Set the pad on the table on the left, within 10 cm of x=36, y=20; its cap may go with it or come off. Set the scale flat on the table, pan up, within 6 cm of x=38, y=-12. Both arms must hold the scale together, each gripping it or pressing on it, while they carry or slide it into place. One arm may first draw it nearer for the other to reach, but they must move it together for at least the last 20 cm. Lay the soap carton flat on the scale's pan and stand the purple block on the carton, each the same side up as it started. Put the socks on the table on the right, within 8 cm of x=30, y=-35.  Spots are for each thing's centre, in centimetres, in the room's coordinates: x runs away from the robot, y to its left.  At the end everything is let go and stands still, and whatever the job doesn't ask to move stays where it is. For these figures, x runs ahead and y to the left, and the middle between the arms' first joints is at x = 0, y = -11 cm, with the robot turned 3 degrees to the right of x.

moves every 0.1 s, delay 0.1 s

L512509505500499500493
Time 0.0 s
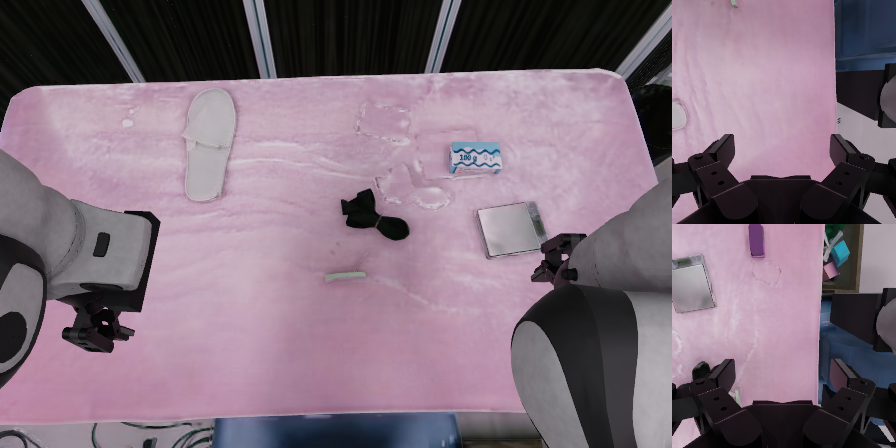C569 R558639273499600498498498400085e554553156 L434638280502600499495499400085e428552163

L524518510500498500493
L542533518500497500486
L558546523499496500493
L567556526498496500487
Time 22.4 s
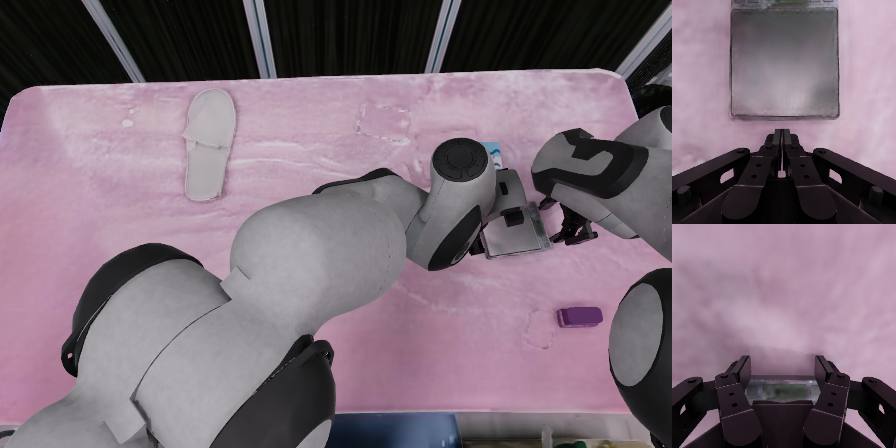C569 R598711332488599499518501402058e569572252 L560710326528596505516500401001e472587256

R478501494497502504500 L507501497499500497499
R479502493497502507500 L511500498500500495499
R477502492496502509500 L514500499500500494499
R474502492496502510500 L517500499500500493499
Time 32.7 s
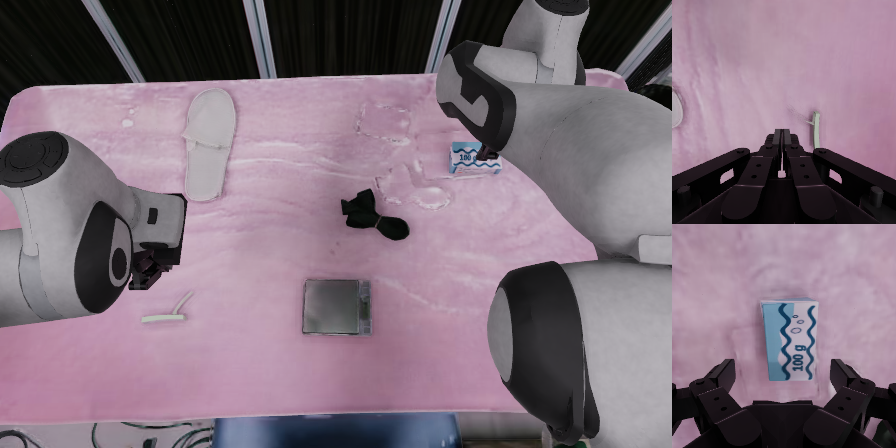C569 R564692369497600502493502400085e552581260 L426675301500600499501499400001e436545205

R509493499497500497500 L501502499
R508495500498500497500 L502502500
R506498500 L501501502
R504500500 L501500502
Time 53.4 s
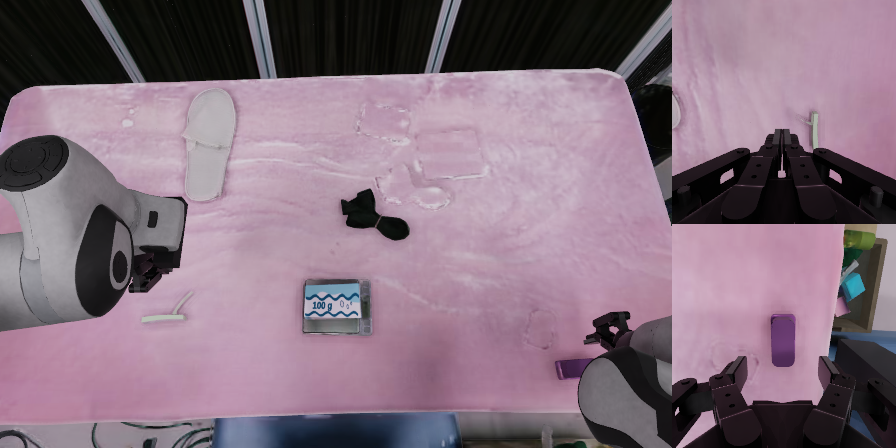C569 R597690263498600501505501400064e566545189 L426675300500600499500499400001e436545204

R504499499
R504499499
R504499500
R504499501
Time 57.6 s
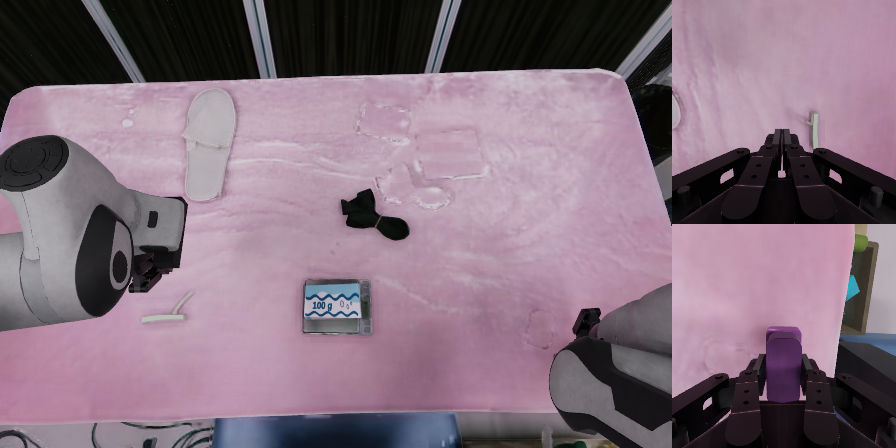C569 R588693269501600496505496400029e566546199 L426675300500600499500499400001e436545204

R406473518504501502490
R406483516502502501490
R408487517501502502490
R410487518501503502490
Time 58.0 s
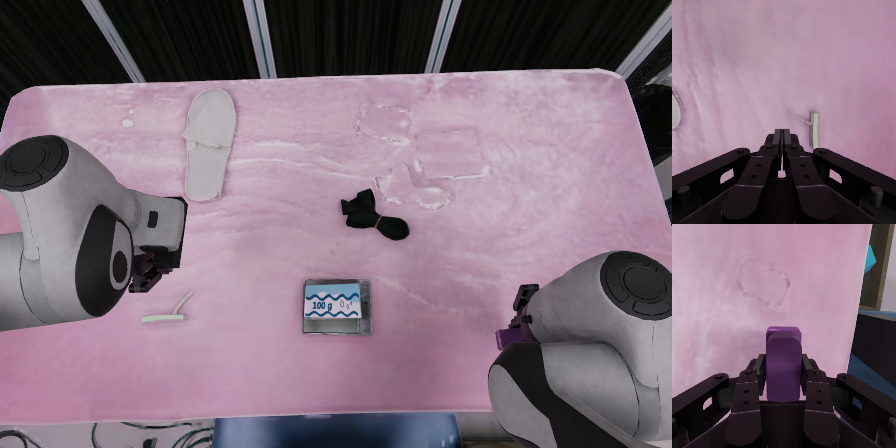C569 R560687275501600500505499400029e563545191 L426675300500600499500499400001e436545204

R413487521500503502490
R414488523500503501490
R415489524499503500490
R414490525499503500490
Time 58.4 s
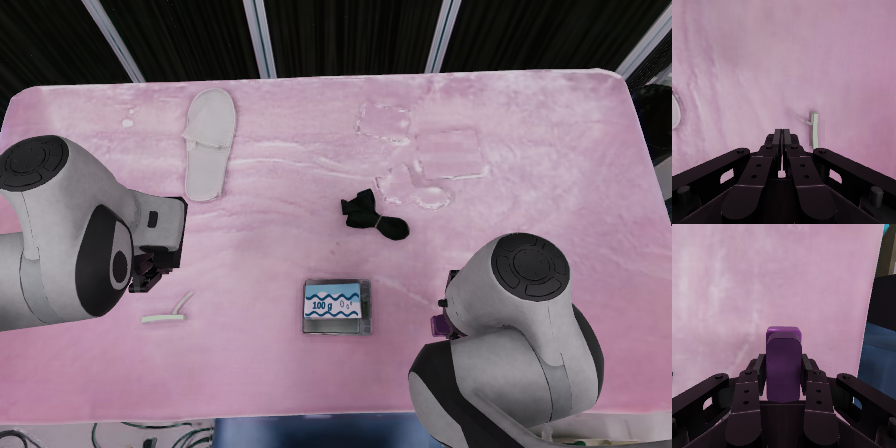C569 R534684280500600501504501400029e558545196 L426675300500600499500499400001e436545204

R414491525499503501490
R417493525499503501490
R421495524498504501490
R430500521498504501490
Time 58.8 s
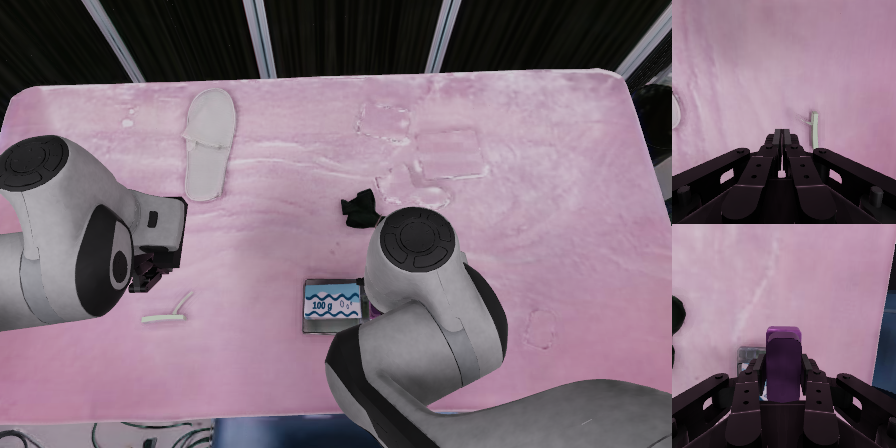C569 R510683287501600501503501400029e549546206 L426675300500600499500499400001e436545204

R437504519498503501490
R455511513499503501490
R470516508499503501490
R483514504499503501490
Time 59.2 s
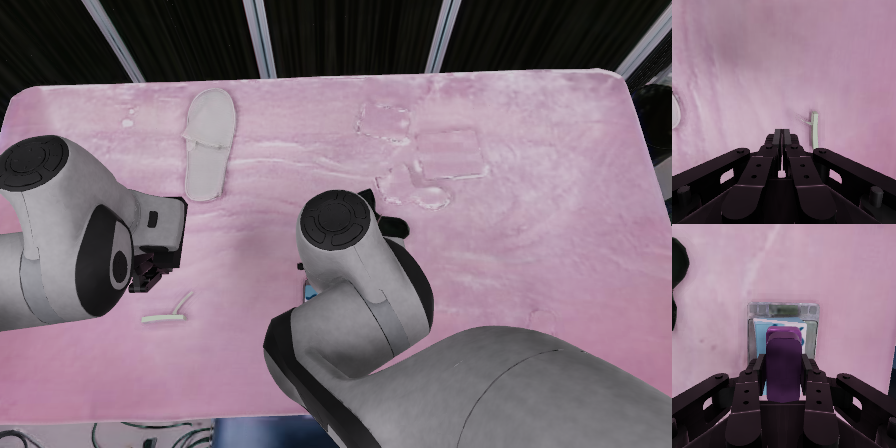C569 R495688291502600500503500400029e541549215 L426675300500600499500499400001e436545204

R489510503500503502490
R491504503501503503490
R491500502502502503490
R491498502502502503490
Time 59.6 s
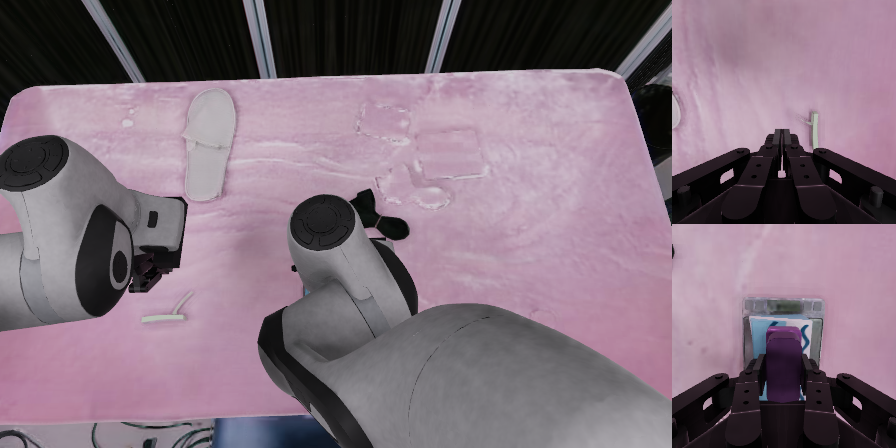C569 R495694291503600498502498400029e537551220 L426675300500600499500499400001e436545204

R491497502502502503490
R491499501502502503490
R491501501501502503490
R492500501501502503490
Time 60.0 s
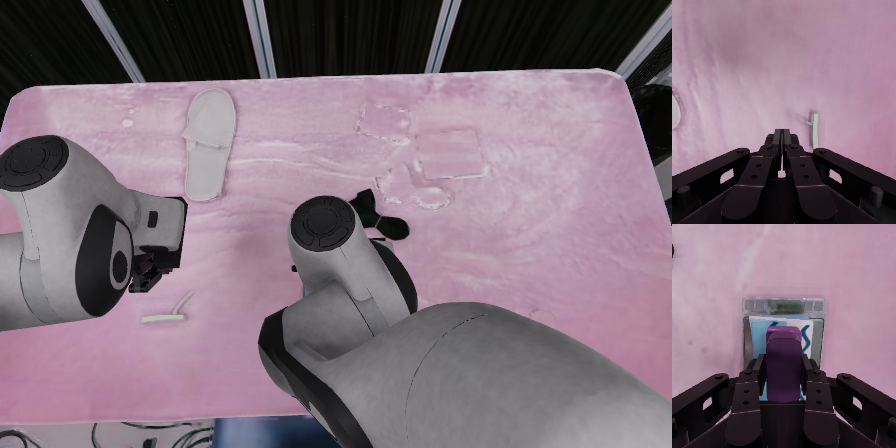C569 R495694292502600499502499400029e537552220 L426675300500600499500499400001e436545204

R492500501501502503490
R492500501501502503490
R492500501501502503490
R492500501501502503490
R492500501501502503490
R492500501501502503490
R492500501501502503490
R492499501501502503535
R492498500501502503535
R492482501501501503535
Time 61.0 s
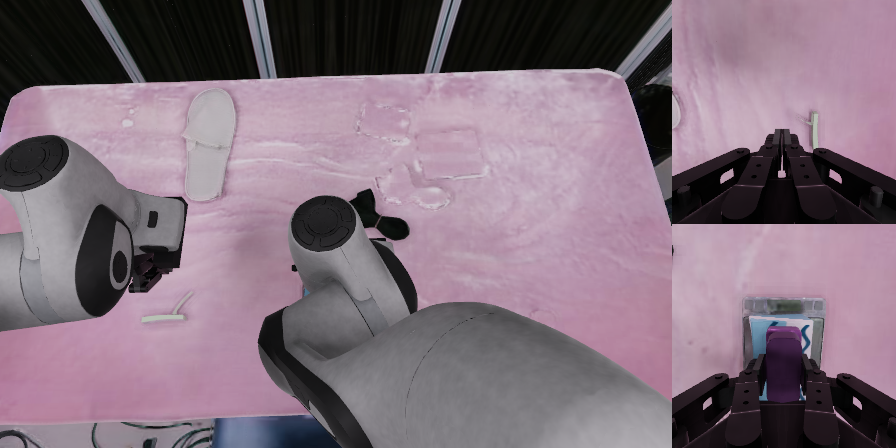C569 R495694292502600499502499400037e537552220 L426675300500600499500499400001e436545204

R492465501501501503527
R500450514501506503515
R509439524501510502500
R524451543501515502500
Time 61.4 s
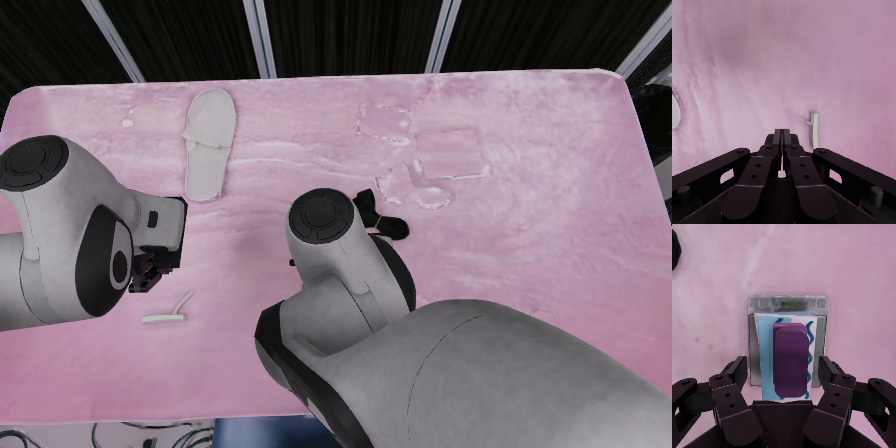C569 R494689295502600499499499400064e538551220 L426675300500600499500499400001e436545204

R536469557501517502500
R542487565501518502507
R541500567500518502507
R533506563499516502510
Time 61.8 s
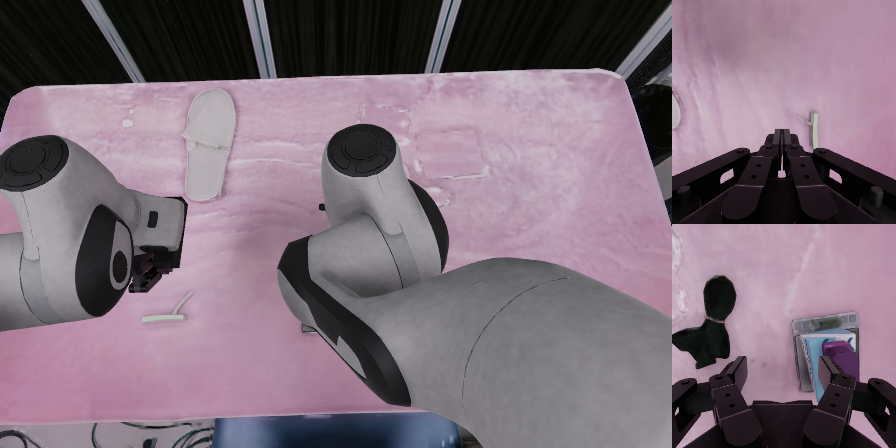C569 R508683313502600501481501402071e541552223 L426675300500600499500499400001e436545204

R526507559499513502500
R517508549499510502500
R511508541499508503500
R503502526499505503500
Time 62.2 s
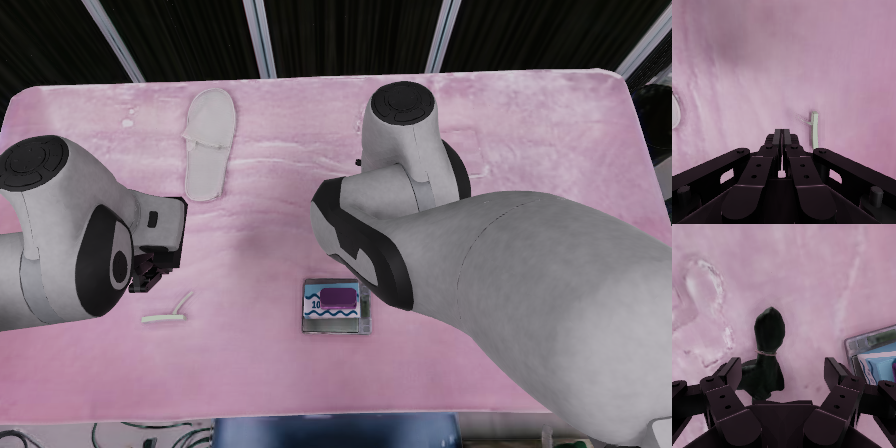C569 R518689329503600500469501405074e539558234 L426675300500600499500499400001e436545204

R497495514499503503500
R493488506500501503500
R492483502500500504500
R492481501500500504500
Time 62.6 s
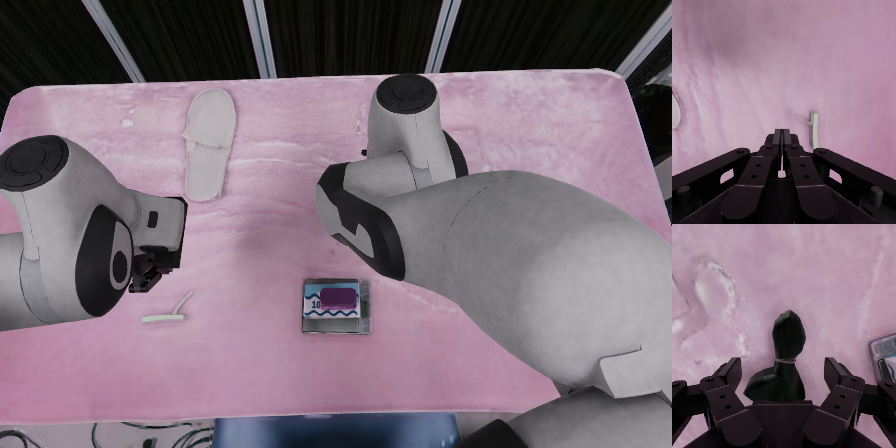C569 R519692332503600500467501406074e537561238 L426675300500600499500499400001e436545204

R492482500500500504500
R494483499
R496487498
R498492497
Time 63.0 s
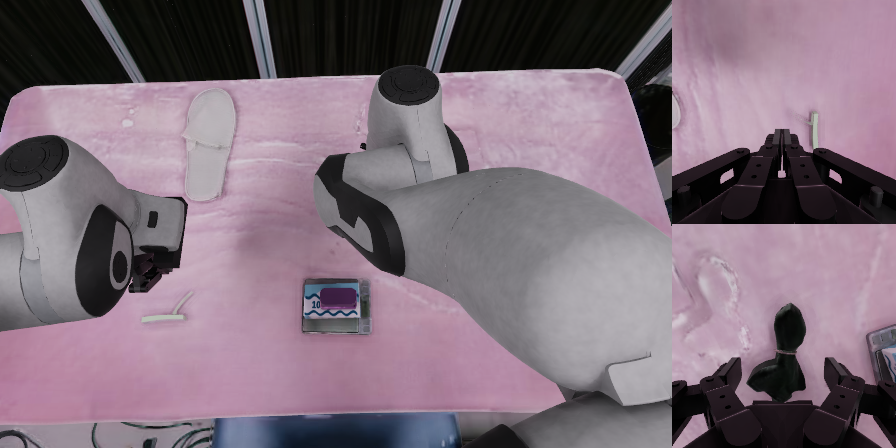C569 R517689333500600500467500406074e538561238 L426675300500600499500499400001e436545204

R500497497
R501502497
R502504497
R502504497
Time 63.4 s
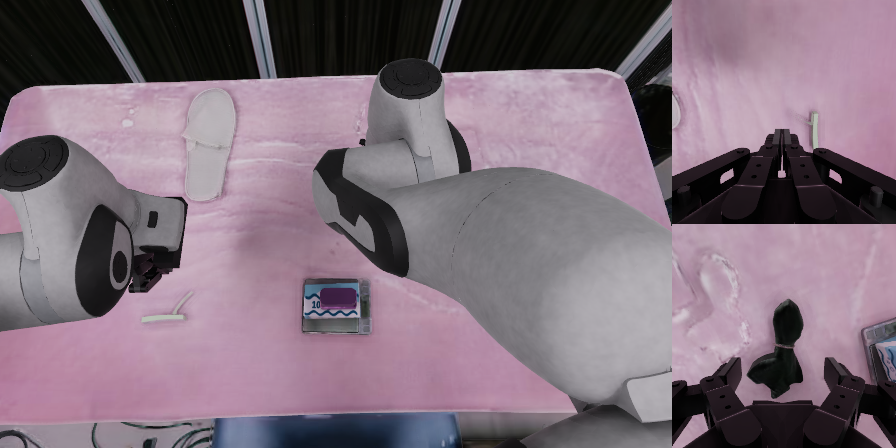C569 R517687333500600499467499406074e538560236 L426675300500600499500499400001e436545204

R501502499
hold
R500500502
R500499502
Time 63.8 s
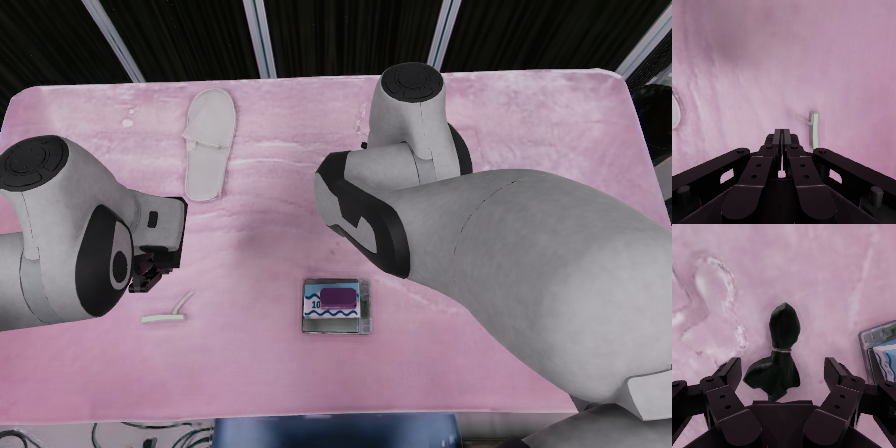C569 R517688332500600499467499406074e539560237 L426675300500600499500499400001e436545204

R500499502
hold
hold
hold
hold
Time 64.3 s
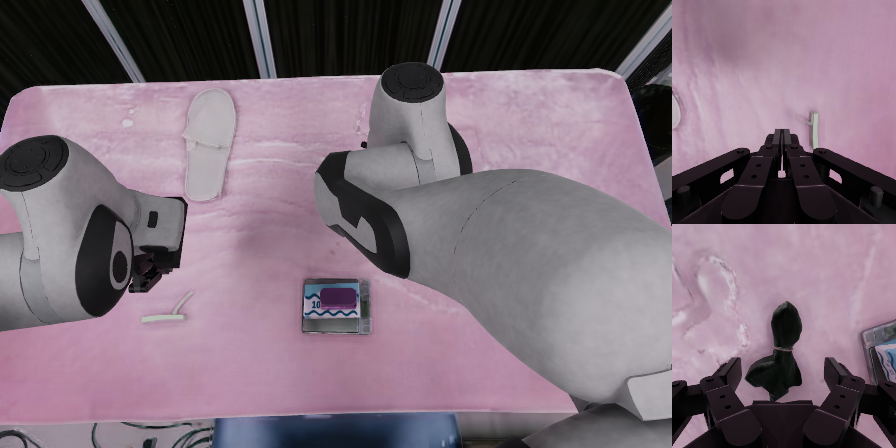C569 R517688332500600500467500406074e538560237 L426675300500600499500499400001e436545204

hold
R500508500
R500516499500501500500
R499524499
R499530500
R499534503
R499535504500501499500
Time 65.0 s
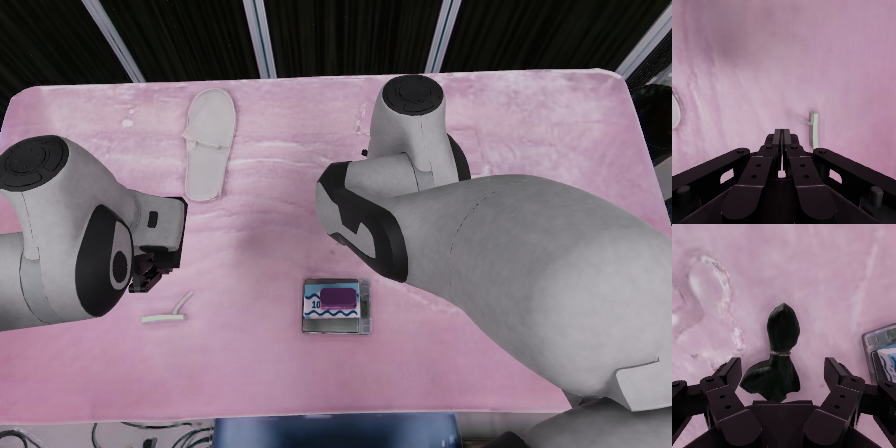C569 R517693331499600500466500406074e538561238 L426675300500600499500499400001e436545204

R499535505
R498534505
R498532505
R497530505
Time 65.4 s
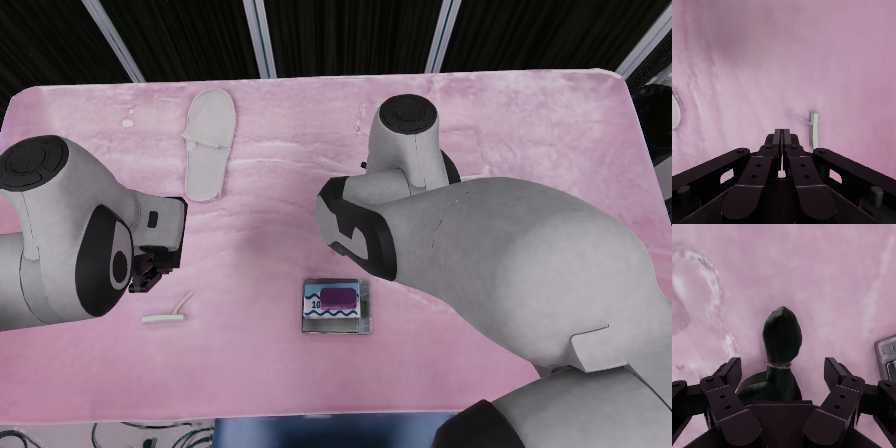C569 R517702330500600500466500406074e536564242 L426675300500600499500499400001e436545204

R498523506
R498516507
R498510507
R498506508
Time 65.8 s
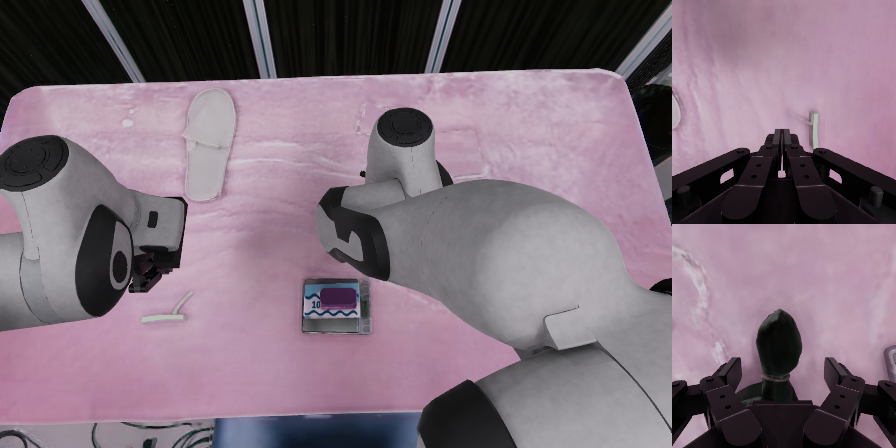C569 R517706330500600500466500406074e535567244 L426675300500600499500499400001e436545204

R497505508499500500460
R497505507499500500460
R498505505499500500460
R499504502499500500460
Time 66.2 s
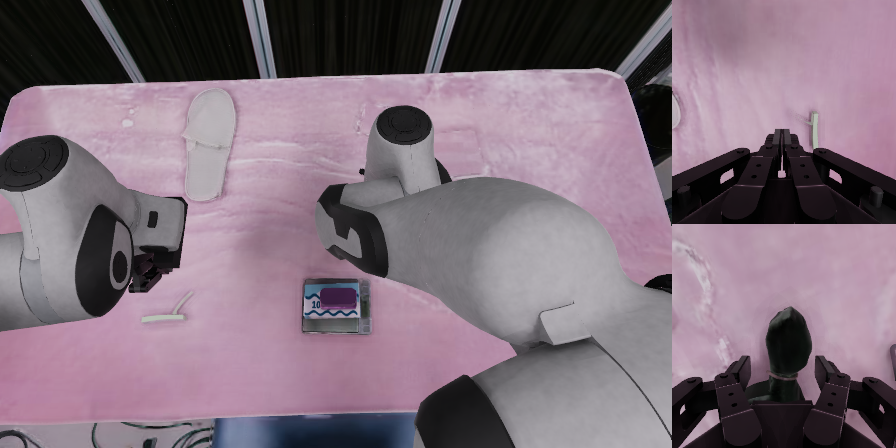C569 R517707332500600501466501406044e535567245 L426675300500600499500499400001e436545204

R500502500499500500460
R501501498499500500467
R501500497499500500467
R501500497499500500467
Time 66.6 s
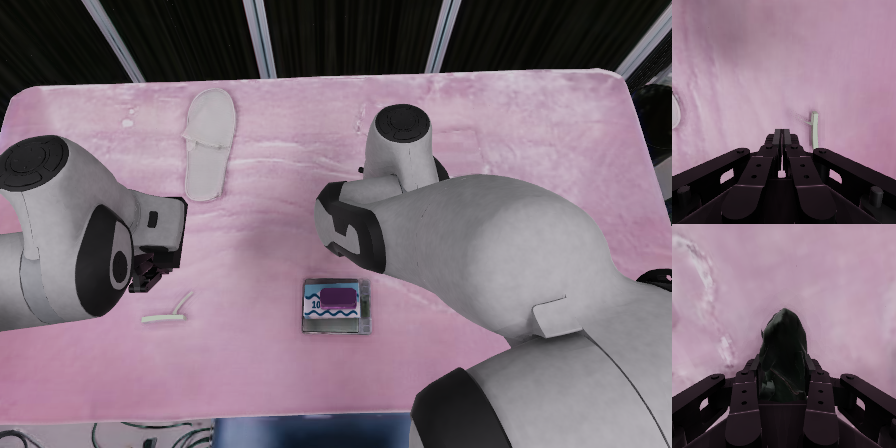C569 R517707333500600500466500406033e535568246 L426675300500600499500499400001e436545204

R501500497
R500500497
R500500498
R500500498
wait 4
R501482498
R501464497
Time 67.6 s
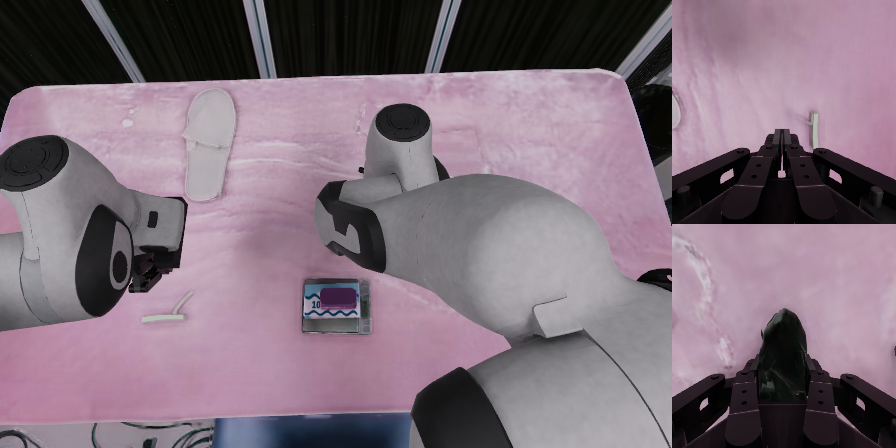C569 R517707332500600499466499406033e535567245 L426675300500600499500499400001e436545204

R509444483
R516428470
R529432447
R539443426503500498490
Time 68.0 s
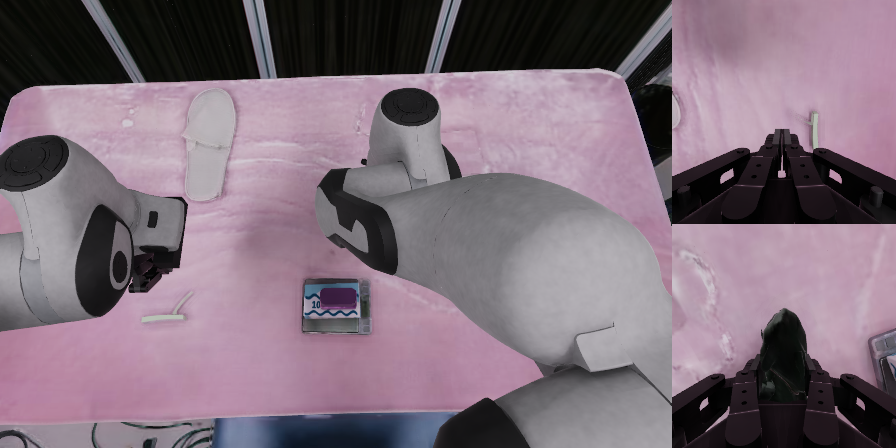C569 R519694328498600497465497406033e539560236 L426675300500600499500499400001e436545204

R545463410503499498490
R545478403502500498490
R544488403504500499490
R542492407505500499490
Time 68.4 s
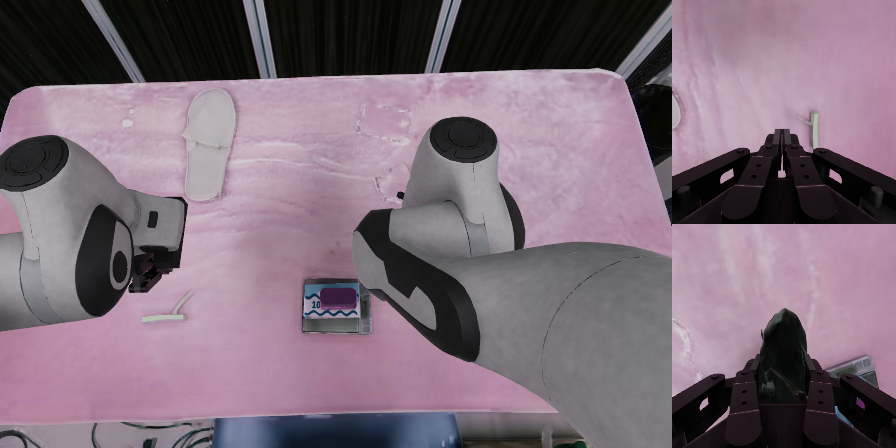C569 R532686302500600495466495406033e549549217 L426675300500600499500499400001e436545204

R539497414506500500490
R536500420506501500490
R528512438506501501490
R520523453506502501490
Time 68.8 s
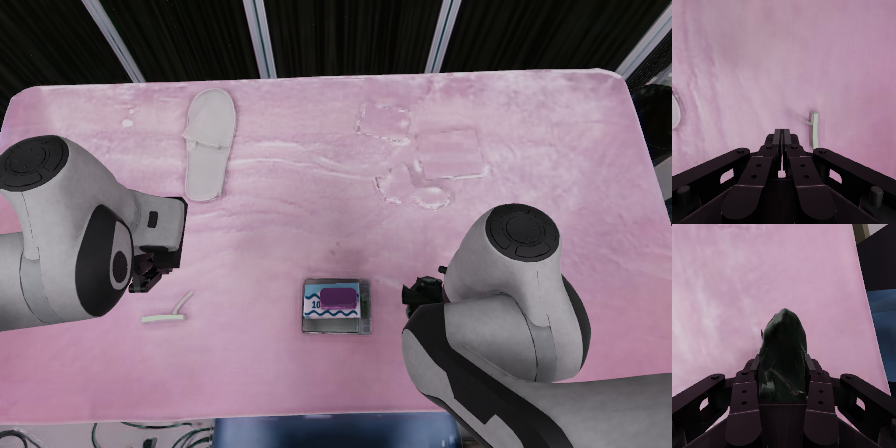C569 R544689278500600495466495406033e557545202 L426675300500600499500499400001e436545204

R517529472506501500490
R518531485505500499490
R520529494504499499490
R522528498503499499490
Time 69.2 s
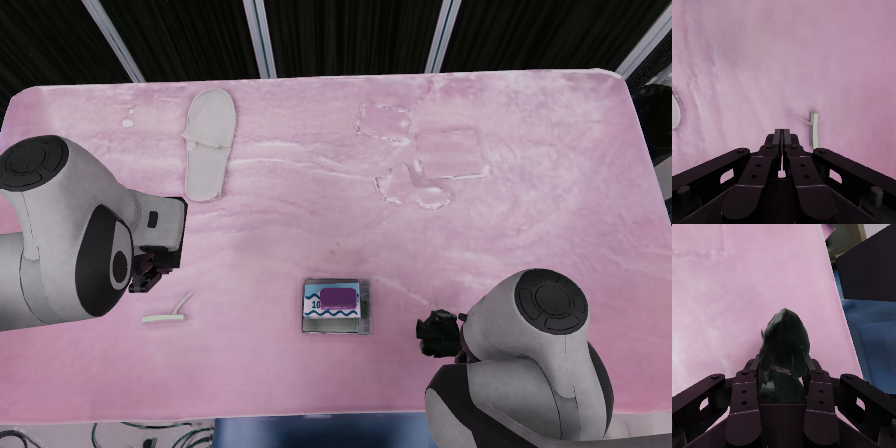C569 R549697269499600497464497407033e559545201 L426675300500600499500499400001e436545204

R521525500503499499490
R518523500
R512518501
R508513501
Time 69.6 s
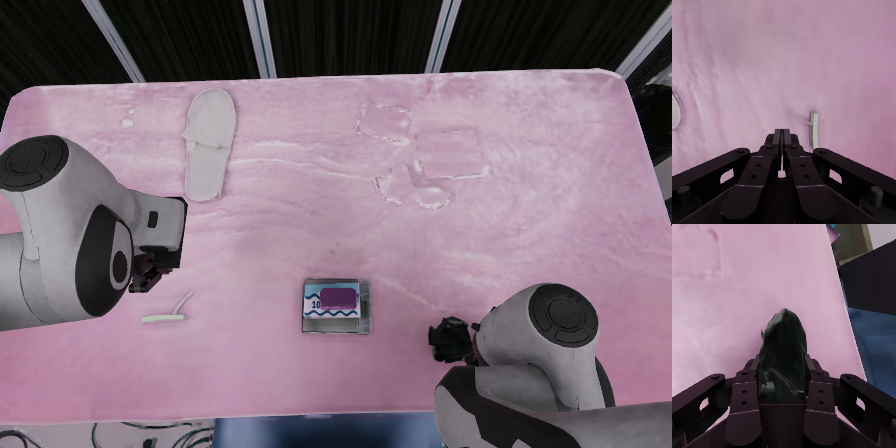C569 R555704268499600497465497407033e557546209 L426675300500600499500499400001e436545204

R504507503
R501503504503499500490
R499500505503499500490
R498499506503499500490
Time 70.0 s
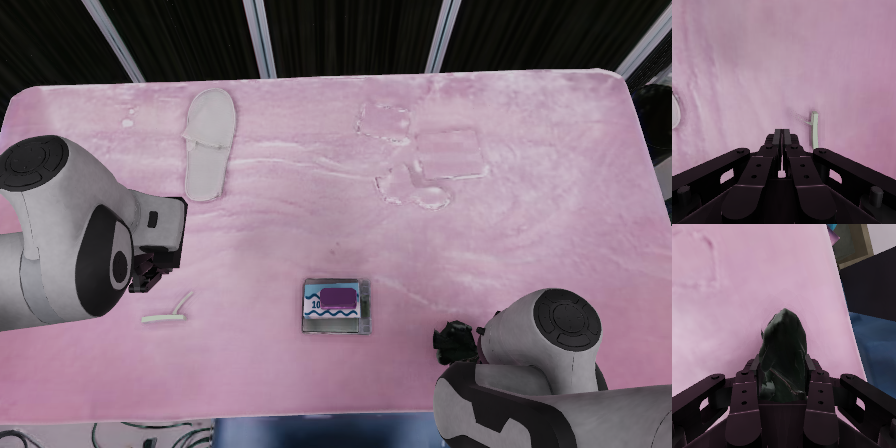C569 R556706267499600497465497406033e556547212 L426675300500600499500499400001e436545204

R498499506503500499490
R498499506503500499490
R498500505
R499500503
